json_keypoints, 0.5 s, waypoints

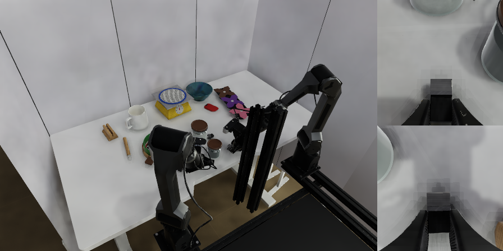R 189 -91 16, 39 15 -91, 37 -93 0, 15. L 219 78 18, 55 -44 -71, -64 -77 -1, 15. Camera -393 497 848, 64 -40 -66, -53 -85 0
{"right": {"points": [142.4, -108.9, 125.0, 182.6, -74.5, 15.8, 195.5, -107.3, 15.9]}, "left": {"points": [153.5, 131.3, 102.7, 207.9, 64.5, 17.4, 230.3, 91.6, 17.7]}}

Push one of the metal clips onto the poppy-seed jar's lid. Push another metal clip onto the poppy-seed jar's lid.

{"right": {"points": [156.2, -117.1, 158.6, 191.9, -79.5, 49.9, 203.8, -95.6, 50.1]}, "left": {"points": [165.6, 131.1, 142.4, 205.7, 63.5, 51.2, 221.7, 75.5, 51.5]}}
